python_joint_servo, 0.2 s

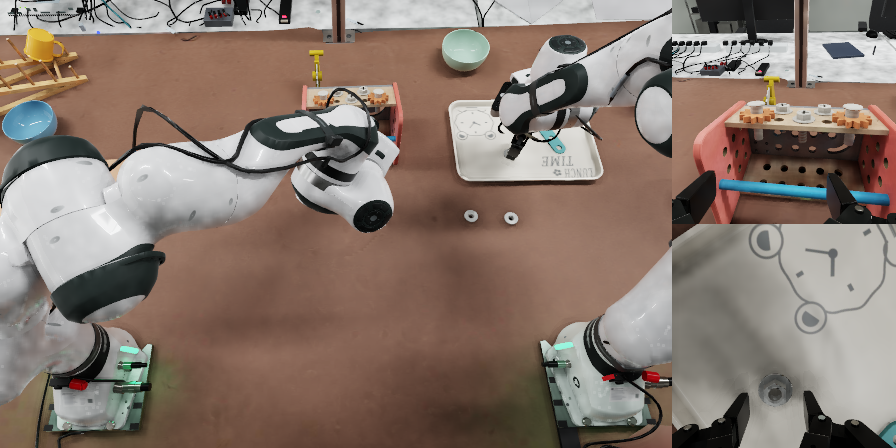R joints 18 21 -10 -131 5 152 -56, 525 -455 30, 1 -3 -100, 87 -48 2, 50. L joints -91 32 31 -108 68 133 -123, 468 -7 186, 87 12 -48, 12 -99 -4, 89. Camera -188 -2 1049, 44 2 -90, -1 -100 -2
right.servo_j([0.313, 0.372, -0.167, -2.285, 0.094, 2.654, -0.969])
right.gripper.move(0.050)
left.servo_j([-1.582, 0.557, 0.539, -1.880, 1.181, 2.325, -2.146])
left.gripper.move(0.089)

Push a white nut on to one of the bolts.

right.servo_j([0.287, 0.391, -0.139, -2.283, 0.139, 2.674, -1.001])
left.gripper.move(0.090)
